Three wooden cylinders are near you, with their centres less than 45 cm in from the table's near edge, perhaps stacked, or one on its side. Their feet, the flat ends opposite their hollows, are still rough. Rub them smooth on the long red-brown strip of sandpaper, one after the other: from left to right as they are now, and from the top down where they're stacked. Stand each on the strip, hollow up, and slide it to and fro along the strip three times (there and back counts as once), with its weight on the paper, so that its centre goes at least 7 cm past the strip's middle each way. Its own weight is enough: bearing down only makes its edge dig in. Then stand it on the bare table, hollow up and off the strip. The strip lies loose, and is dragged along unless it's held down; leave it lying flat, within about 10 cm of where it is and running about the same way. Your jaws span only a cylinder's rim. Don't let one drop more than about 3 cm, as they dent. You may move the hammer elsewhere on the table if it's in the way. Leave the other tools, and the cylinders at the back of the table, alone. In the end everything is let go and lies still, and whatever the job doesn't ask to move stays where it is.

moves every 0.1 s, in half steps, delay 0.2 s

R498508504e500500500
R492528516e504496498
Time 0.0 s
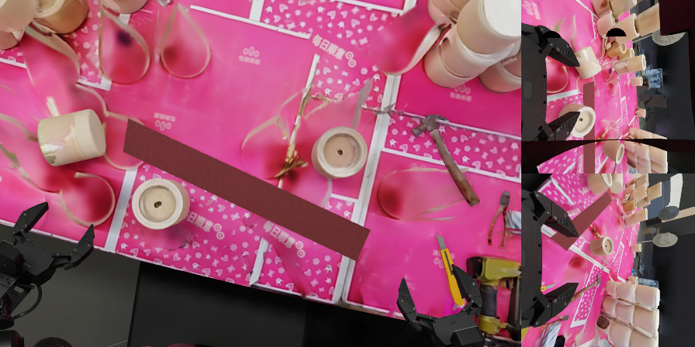C588 R589775213480557580597499525108e540751101 L398782241535559573591498458108e383736110

R482556528498502498500e506492494
R464582536494502500500e510488492
R446600538494500502500e512486490
R430612533494500502500e512484488
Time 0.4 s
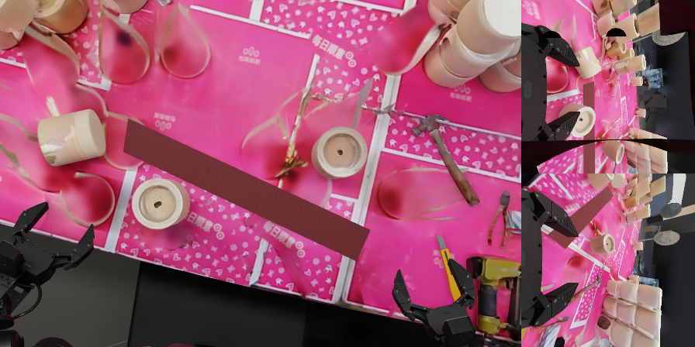C588 R587784219484558580597497522108e541749100 L398782241535559573591498458108e383736110

R414622519492500502500e508484486
R402620505490500502500e508482486
R402608493490500504500e508482486
R408590483492500504500e506484488
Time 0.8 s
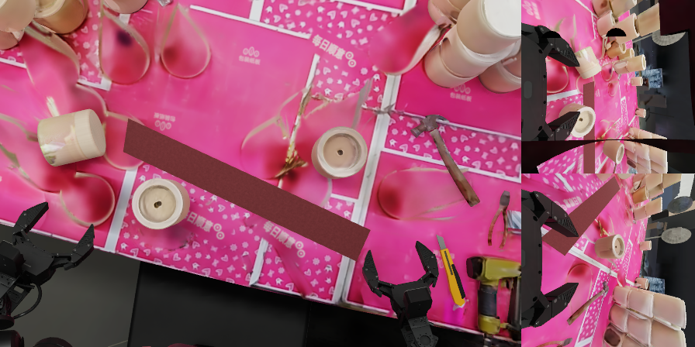C588 R575804225486561578598497520108e542747098 L398782241535559573591498458108e383736110

R424568479494500502500e502486490
R448544482494500502500e502490492
R478518490e502496498
R494504496
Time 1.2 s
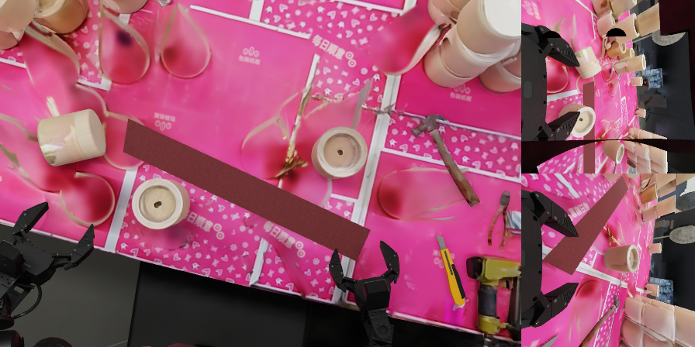C588 R559820222486564576598499519108e543744096 L398782241535559573591498458108e383736110

hold
hold
hold
R500504498500500500460
R500508498500500500460
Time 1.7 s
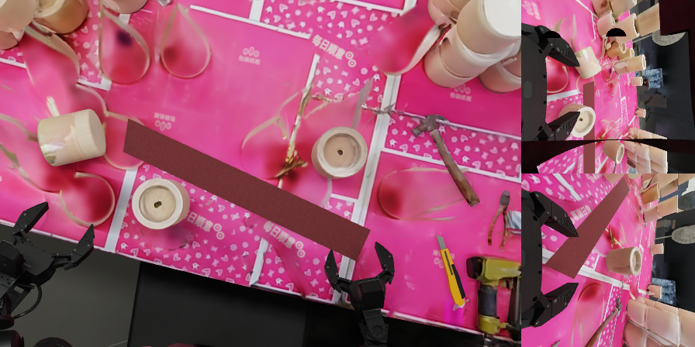C588 R558821222486565575598499519108e544744096 L398782241535559573591498458108e383736110

R500510498500500500460e528490502
R500508500500500500460e536488502
R500512496500498500460
R500510496500500502460
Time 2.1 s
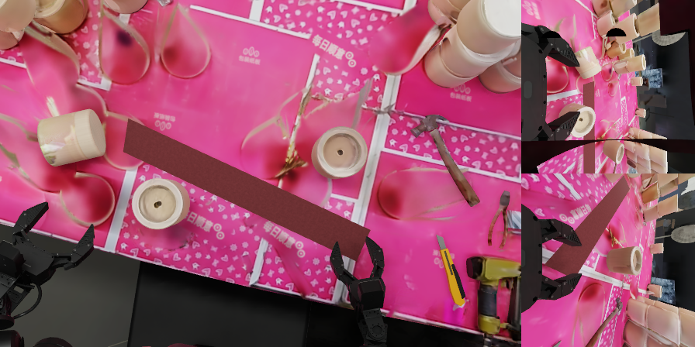C588 R558822222486564575598499519062e546743096 L398782241535559573591498458108e383736110

R502510496498500502460
R500508500500500500465e520494504
R502508502500500500477e522494504
R498510496500498500492
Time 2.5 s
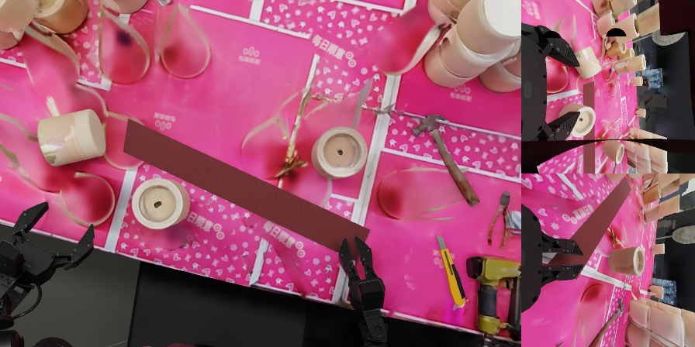C588 R558824221486564575598499519008e549742096 L398782241535559573591498458108e383736110

R500510496
R500510498
R502508500
R502506502e512498504
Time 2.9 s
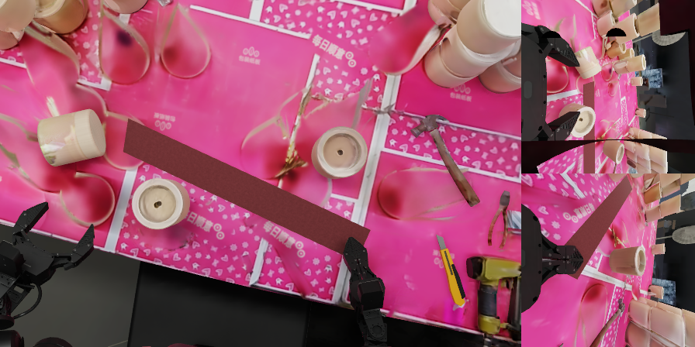C588 R558826221486564575598499519000e551742096 L398782241535559573591498458108e383736110

R502508500e514498504
R500508500
R498510500
R500508502
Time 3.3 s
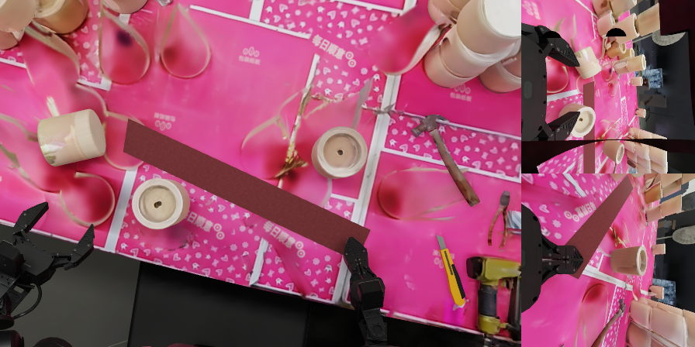C588 R559827221486564575598499520000e552742097 L398782241535559573591498458108e383736110

R502506502
R502506502
R500506502
R500508502
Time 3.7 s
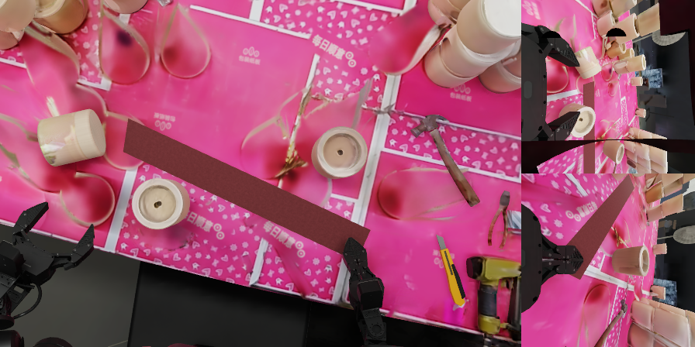C588 R559829220486564575598499519000e552742098 L398782241535559573591498458108e383736110

R500506502
R500506502
R500508504
R500508502
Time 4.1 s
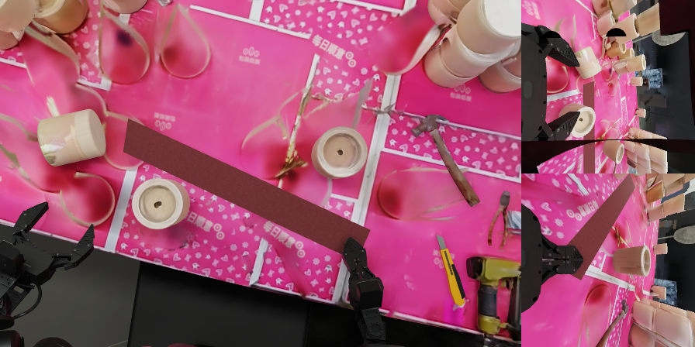C588 R559831220486565575598499519000e552743098 L398782241535559573591498458108e383736110

R500506502
R500506502
R498508502
R498512500
